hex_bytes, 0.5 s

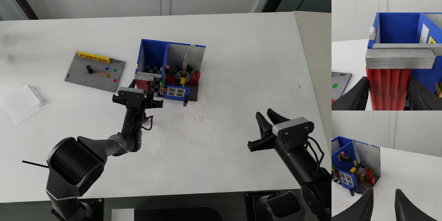R 262 653 227, -28 38 88, 95 1 30, 25. L -76 824 398, 12 25 96, 99 0 -12, 45. Camera 957, 1 94 35, 100 -1 0

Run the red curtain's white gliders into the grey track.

800800800800800800BFF8027F98048058098066E0
